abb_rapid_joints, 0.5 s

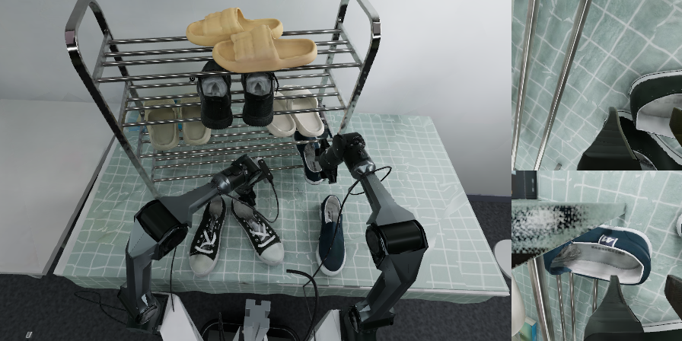R joints 14 103 -94 1 64 90, 426 -199 175, 32 8 -94, -92 -22 -33, 48. L joints -39 110 -92 15 66 9, 357 62 107, 26 12 -96, -81 -51 -28, 54. Camera -113 10 907, 57 1 -82, 5 -100 3
T_ROB_R: MoveAbsJ [14.0,103.0,-93.7,0.9,63.7,89.9], vmax, fine, tool0;
T_ROB_R: g_MoveTo 47.7;
T_ROB_L: MoveAbsJ [-38.7,109.8,-92.3,15.0,65.9,8.8], vmax, fine, tool0;
T_ROB_L: g_MoveTo 53.9;

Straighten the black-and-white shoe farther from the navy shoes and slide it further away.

T_ROB_R: g_MoveTo 48.0;
T_ROB_L: MoveAbsJ [-35.6,103.3,-84.8,11.0,65.6,-2.9], vmax, fine, tool0;
T_ROB_L: g_MoveTo 63.0;
